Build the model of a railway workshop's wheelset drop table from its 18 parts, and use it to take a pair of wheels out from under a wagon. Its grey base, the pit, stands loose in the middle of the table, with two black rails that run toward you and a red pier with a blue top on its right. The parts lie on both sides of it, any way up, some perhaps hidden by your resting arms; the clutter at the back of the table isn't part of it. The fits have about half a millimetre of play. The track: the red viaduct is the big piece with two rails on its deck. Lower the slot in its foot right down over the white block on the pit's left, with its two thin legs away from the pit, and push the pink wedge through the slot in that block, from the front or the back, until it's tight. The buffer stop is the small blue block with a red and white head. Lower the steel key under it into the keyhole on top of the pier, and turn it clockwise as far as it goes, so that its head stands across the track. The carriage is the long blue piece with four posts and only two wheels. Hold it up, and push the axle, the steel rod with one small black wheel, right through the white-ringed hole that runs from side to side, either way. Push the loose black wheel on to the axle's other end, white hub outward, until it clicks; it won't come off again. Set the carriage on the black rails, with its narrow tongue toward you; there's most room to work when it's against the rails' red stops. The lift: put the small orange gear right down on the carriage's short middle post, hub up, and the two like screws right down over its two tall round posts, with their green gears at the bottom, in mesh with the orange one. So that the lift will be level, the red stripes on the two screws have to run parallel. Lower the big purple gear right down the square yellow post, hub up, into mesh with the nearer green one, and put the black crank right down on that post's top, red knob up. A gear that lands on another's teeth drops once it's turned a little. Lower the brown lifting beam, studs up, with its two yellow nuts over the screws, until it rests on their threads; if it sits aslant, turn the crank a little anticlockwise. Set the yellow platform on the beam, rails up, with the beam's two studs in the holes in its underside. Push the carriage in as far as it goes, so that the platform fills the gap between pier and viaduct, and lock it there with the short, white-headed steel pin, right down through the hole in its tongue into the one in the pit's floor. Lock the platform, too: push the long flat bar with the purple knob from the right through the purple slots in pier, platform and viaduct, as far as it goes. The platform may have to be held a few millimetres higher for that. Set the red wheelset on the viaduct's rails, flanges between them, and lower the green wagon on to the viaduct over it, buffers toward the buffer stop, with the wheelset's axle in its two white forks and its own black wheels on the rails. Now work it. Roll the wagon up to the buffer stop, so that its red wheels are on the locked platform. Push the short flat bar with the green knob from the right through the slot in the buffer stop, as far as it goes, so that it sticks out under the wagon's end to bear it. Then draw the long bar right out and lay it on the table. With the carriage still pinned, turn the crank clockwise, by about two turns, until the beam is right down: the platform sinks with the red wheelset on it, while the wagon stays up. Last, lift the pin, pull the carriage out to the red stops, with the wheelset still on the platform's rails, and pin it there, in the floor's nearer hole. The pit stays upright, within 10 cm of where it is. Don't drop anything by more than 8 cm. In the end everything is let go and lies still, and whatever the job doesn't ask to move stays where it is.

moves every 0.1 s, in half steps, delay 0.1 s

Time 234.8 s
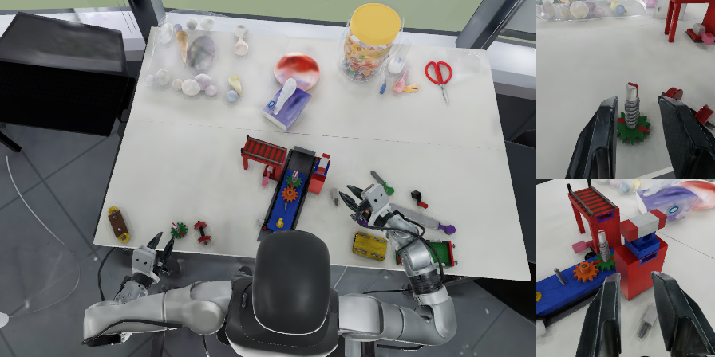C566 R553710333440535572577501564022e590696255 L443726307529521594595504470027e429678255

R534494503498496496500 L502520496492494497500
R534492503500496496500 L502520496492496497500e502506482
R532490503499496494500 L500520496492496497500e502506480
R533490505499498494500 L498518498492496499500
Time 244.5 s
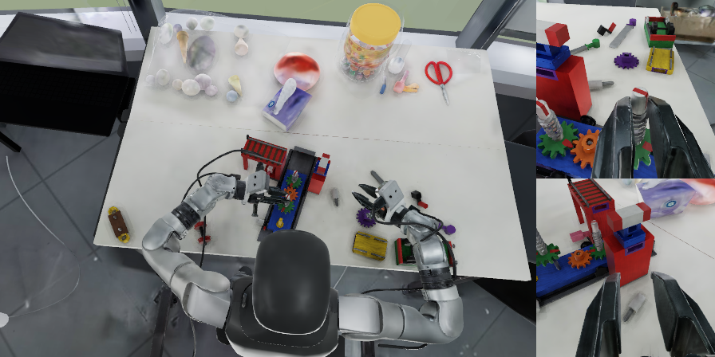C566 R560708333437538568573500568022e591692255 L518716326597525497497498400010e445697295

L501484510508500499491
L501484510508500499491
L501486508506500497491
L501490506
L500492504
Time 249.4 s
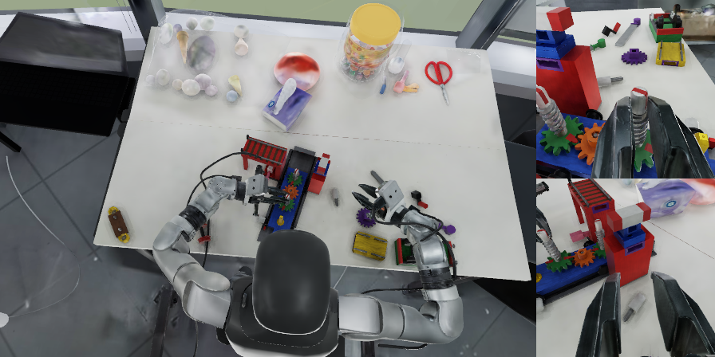C566 R560708333437538568573500568022e591692255 L519723329598520497496505400010e449703295

L500500500500500500491
L502492502
L502494502
L502494502
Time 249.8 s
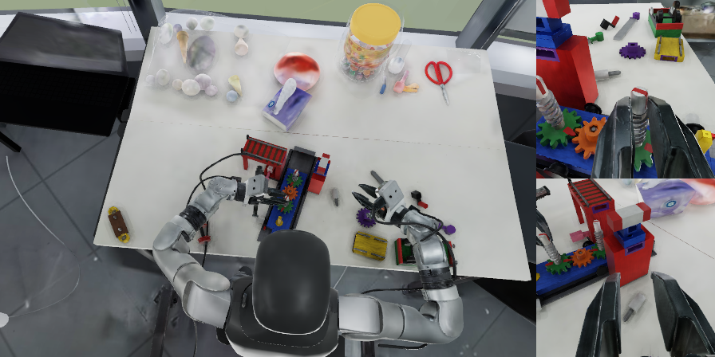C566 R560708333437538568573500568022e591692255 L518724329597522497496503400010e449703295

L502496502
L500498502
L500500500
L500502500
L500506500
L500510500
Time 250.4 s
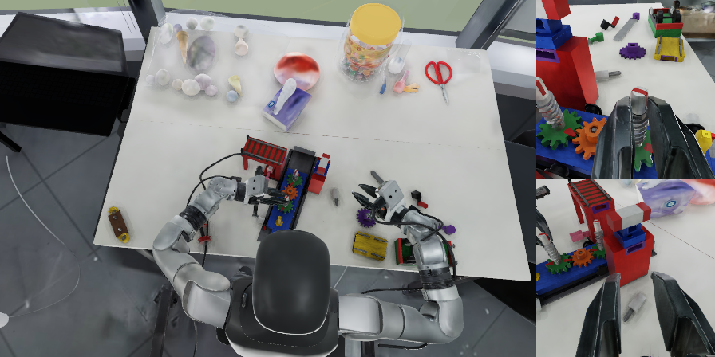C566 R560708333437538568573500568022e591692255 L518724329598522497496504400010e449703295

L500512500
L500512500
L500512500
L500512498
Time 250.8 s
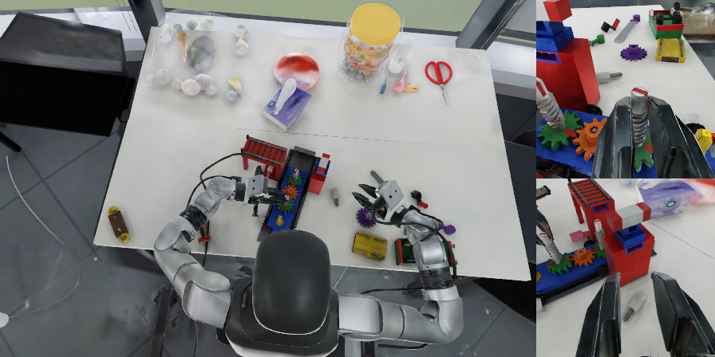C566 R560708333437538568573500568022e591692255 L518724329598520497496505400010e449703295

L500512498
L500512498
L500512498
L500510498
L500510498
L500508498
L500504498
L500504498
L500504498
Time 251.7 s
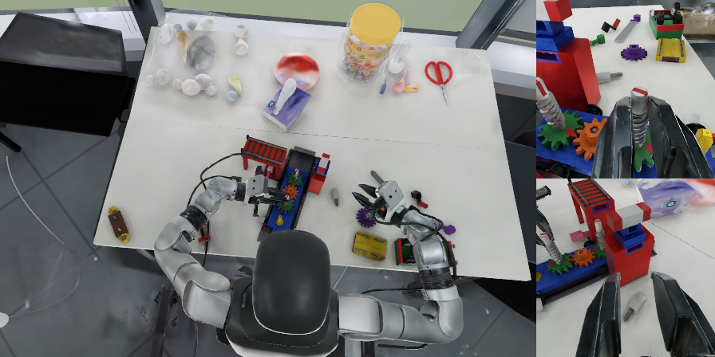C566 R560708333437538568573500568022e591692255 L519725329598521497496505400010e450703295

hold
hold
hold
hold
L500492498
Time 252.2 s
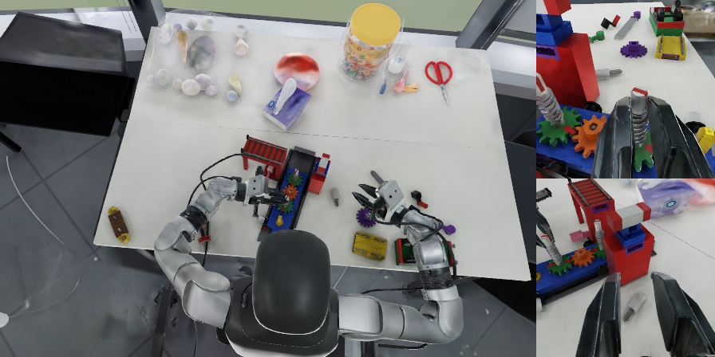C566 R560708333437538568573500568022e591692255 L519725329598522497496504400010e450703295

L500488498498502496491
L502492500
L502496502
L502498502
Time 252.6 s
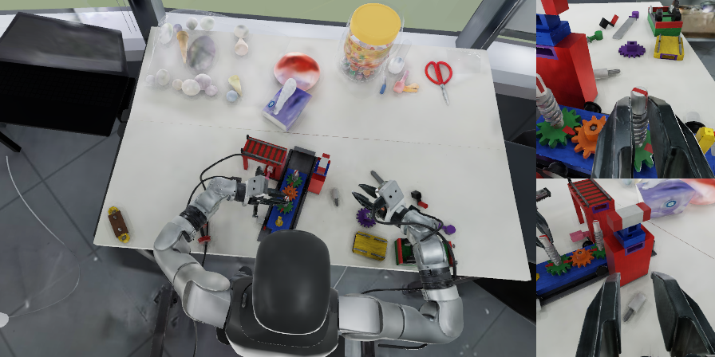C566 R560708333437538568573500568022e591692255 L518725329597522497496503400010e449703295

L500500502
L500500502
L502502500
L502504500
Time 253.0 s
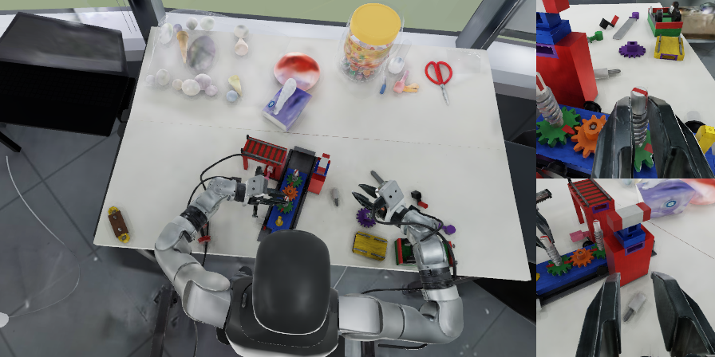C566 R560708333437538568573500568022e591692255 L518725329598521497496503400010e450704295

L502506500
L502504500
hold
hold
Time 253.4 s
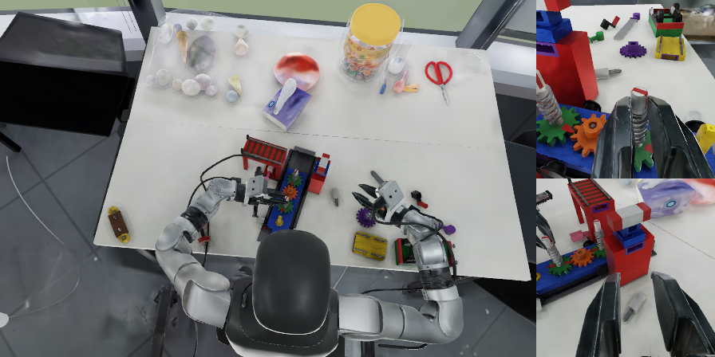C566 R560708333437538568573500568022e591692255 L518726329598520497496503400010e450704295

hold
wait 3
L500502500500500500514
L500502500500500500513
L494500501500500500509
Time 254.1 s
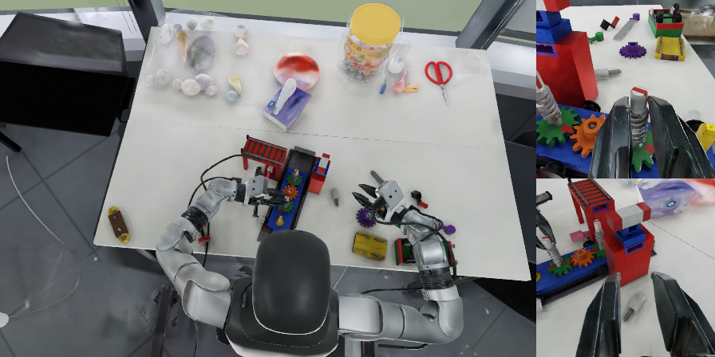C566 R560708333437538568573500568022e591692255 L519726329598520497496503400016e450704295

L486494503
L478492504
L474488506
L474486506
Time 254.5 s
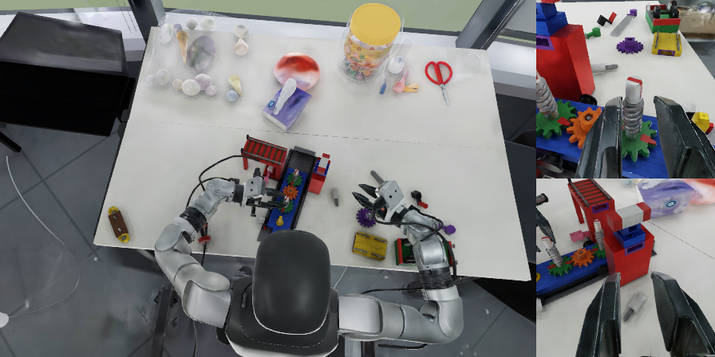C566 R560708333437538568573500568022e591692255 L516727328598522496495503400021e450704294

L478486506
L481486508
L481486508
L481486508
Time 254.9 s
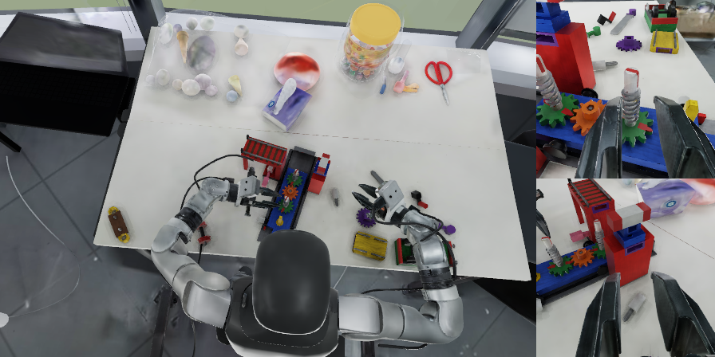C566 R560708333437538568573500568022e591692255 L513726328598522495495503400021e448703294

L485488507
L491490507
L495490507
L495490507
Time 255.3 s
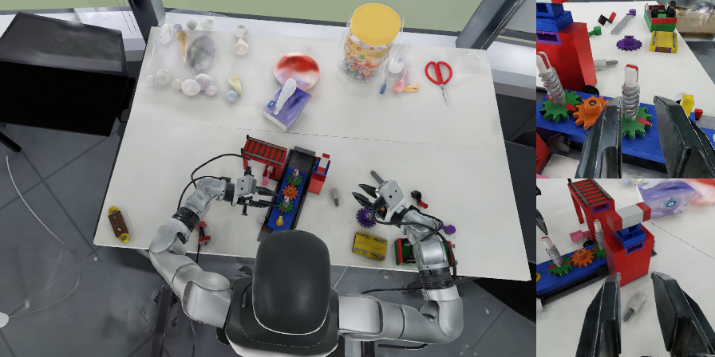C566 R560708333437538568573500568022e591692255 L511726328598521495495503400021e447703293

L497490506
L498494504
L498496502
hold
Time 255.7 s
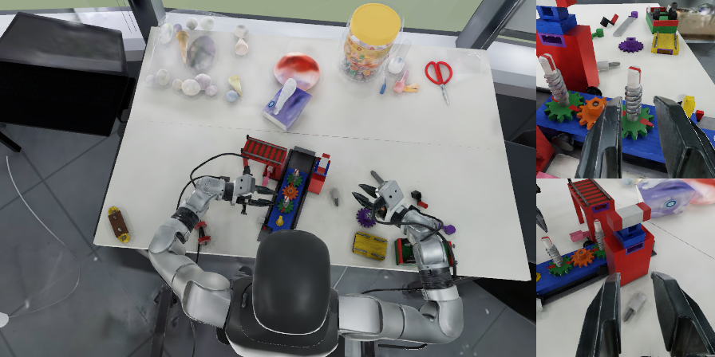C566 R560708333437538568573500568022e591692255 L511725329598521496496503400021e447702293

hold
hold
hold
R504510496500506500517 L492496501498492504500
R509520491498514500517 L482492502497484506500
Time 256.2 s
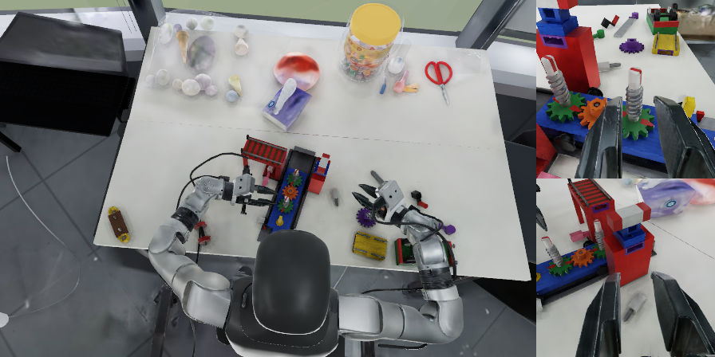C566 R560709333437539568573500568026e591692255 L510725329598521497496503400021e446702293

R515530485498526500509 L472482505495472507500
R518532480498534498500 L469474507495464507500
R520538478498538498500 L459466510495460507500
R520536480498540496500 L453462510497462506500
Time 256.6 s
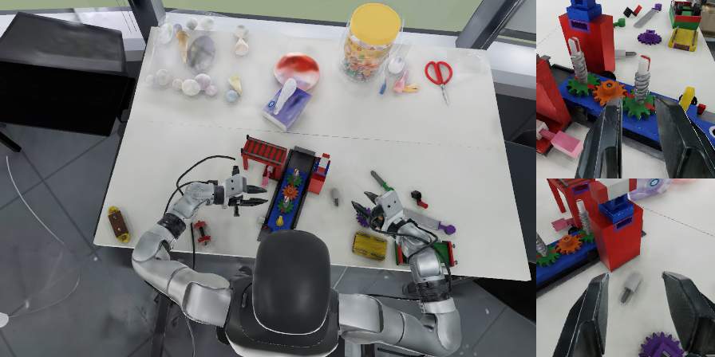C566 R563716329450542576584502555038e590694248 L504723331595527514515500401021e439696287

R520538480498540496500 L445460513496462504500
R522540476496538496500 L439456516496460504500
R522540476496538496500 L435456518496460504500
R520542476496536496500 L434456520498462504500
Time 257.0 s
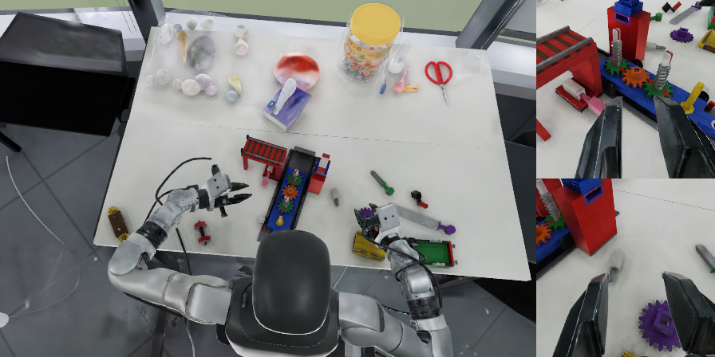C566 R568723325470544585595502532038e586698241 L493717333587533536539499408021e432686280

R510530483496524498500 L453466516500474502500
R508532481496524498500 L453468518500474502500
R510534481496524498500 L448470519500472502500
R508534479494524499500 L445474517500472504500
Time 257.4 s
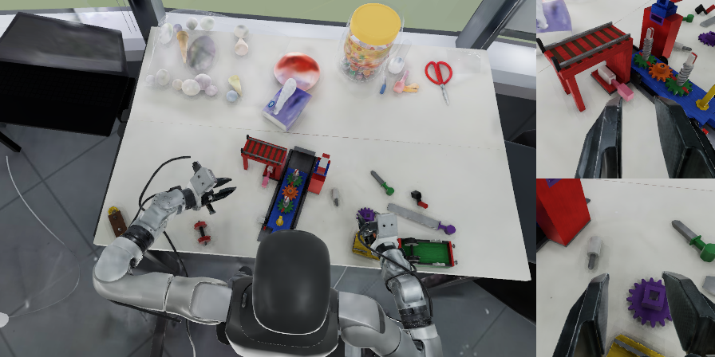C566 R571729322487546588599501514038e583701236 L483712336578537551555499417021e430675275

R508532481496522498500 L471480513502484500500
R506532479496522498500 L491488509502494498500
R506532479496522498500 L497496506
R501522486496514500500 L496500504
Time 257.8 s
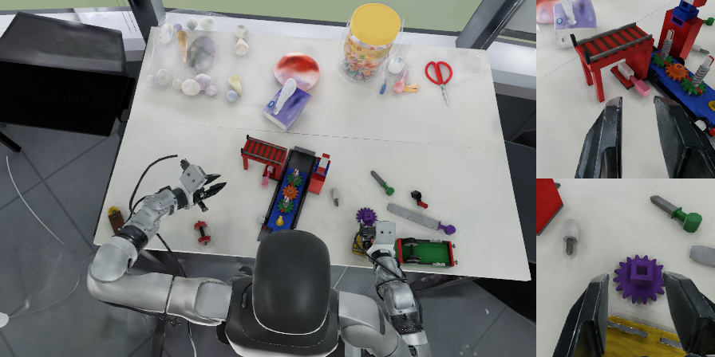C566 R574734318502549587600500498038e579705234 L478709337573538557562499422021e431668274

R498518496498508500500 L494500503
R496518502498506500500 L494500503
R496518504 L496500502
R496518504498504502500 L496500502
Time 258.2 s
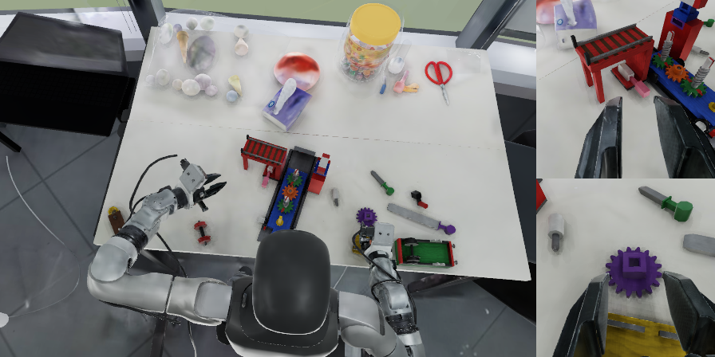C566 R575737318508549587600499492038e577707234 L478709337573537558562499422021e431668274

R498520504498504502500
R496518504498504502500
R494514501
R492508499
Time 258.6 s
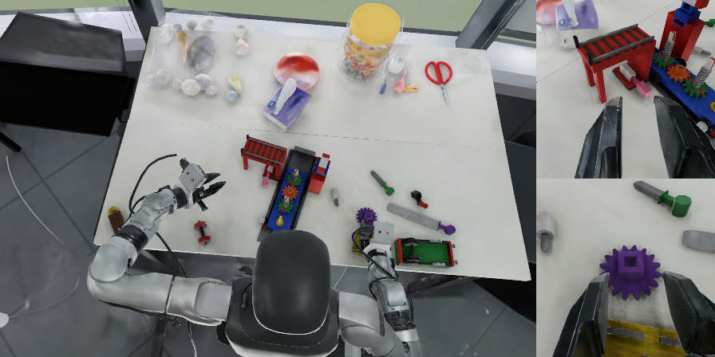C566 R576739320510550586599499489038e576709235 L478709338572537558563499422021e431668274

R492506499
R492504499
R490504497
R490502497
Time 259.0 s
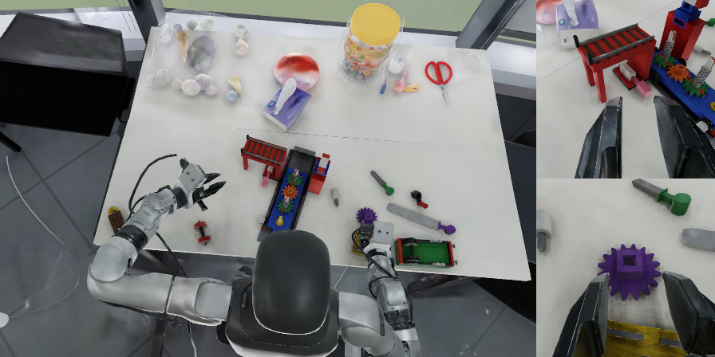C566 R576740320511550586599499488038e576709235 L478709338572538558563499422021e431668274

R492500499
R494500499
hold
hold
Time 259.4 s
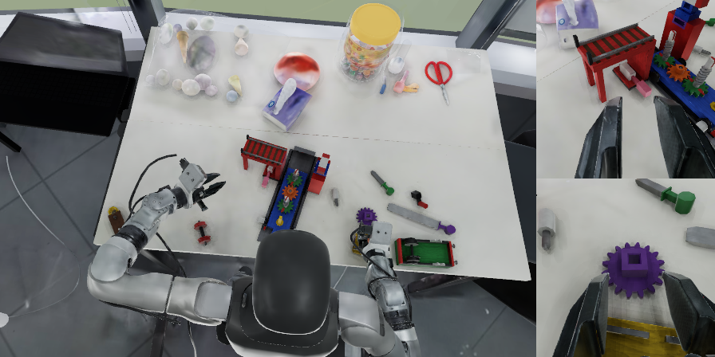C566 R575740319510550586599500489038e576709235 L478709338572538558563499422021e431668274

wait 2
R503506512500502500500
R504512522
R506514520
R505518514
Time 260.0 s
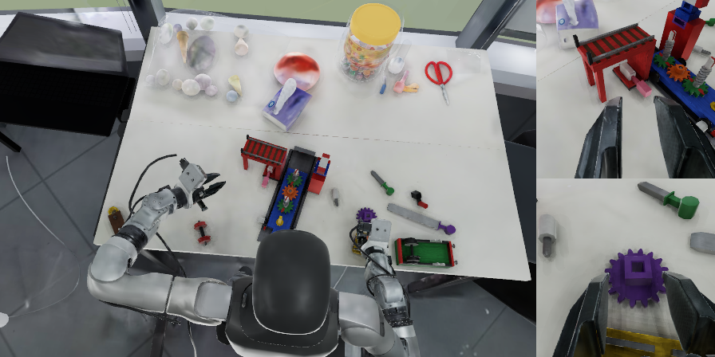C566 R575740322510549587599500488038e576710237 L478709338572538558563499422021e431668274

R505514514
R505512516
R503512514
R503510512
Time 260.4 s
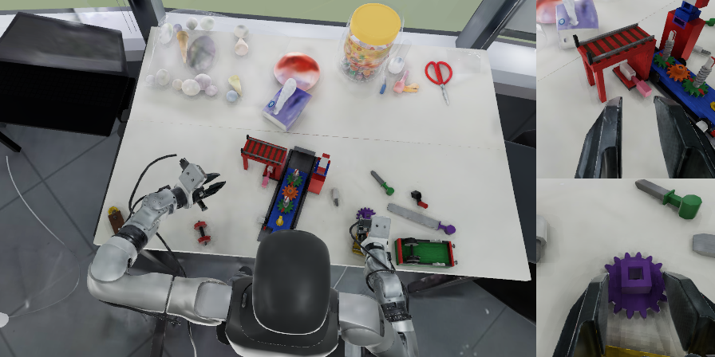C566 R576742324511550586599500488038e576712240 L478709338572538558563499422021e431668274

R503510512
R503510512
R503508510
R501504508
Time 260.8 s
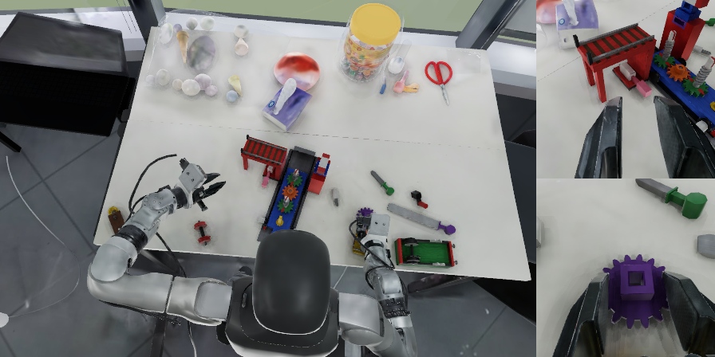C566 R577744326511550586599499488038e576713242 L478709338572538558563499422021e431668274

R500502504
hold
hold
hold
hold
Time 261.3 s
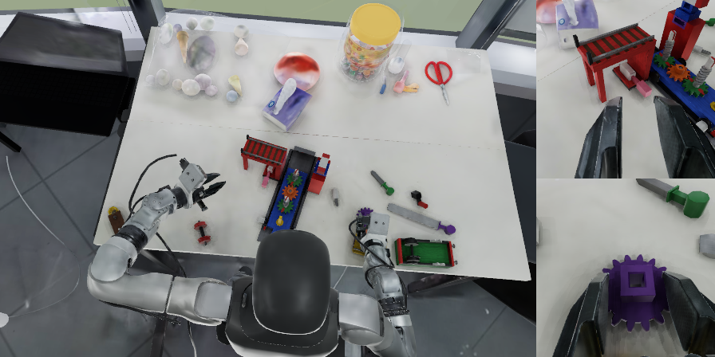C566 R577745327511550586599499488038e576713242 L478709338572538558563499422021e431668274

hold
R500498502500502500471
R500498502500502500471
R500500500500500500484
